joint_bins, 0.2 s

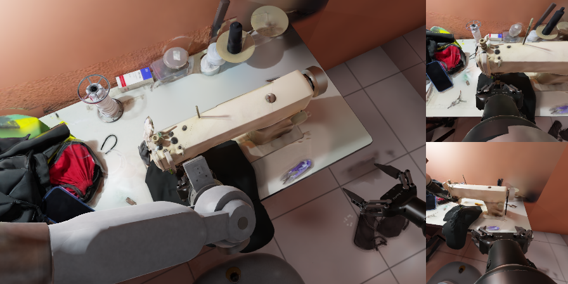R joints -121 72 71 134 21 -33 -37, 298 -344 173, 77 21 -60, 26 -97 -1, 102. L joints 150 71 -85 -112 -154 -23 -68, 450 39 126, 49 10 -86, 12 -99 -5, 19. Camera 271 37 878, 30 -11 -95, -34 -94 0

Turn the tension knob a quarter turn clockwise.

128 128 128 128 128 128 128 255 131 145 124 142 125 136 106 0
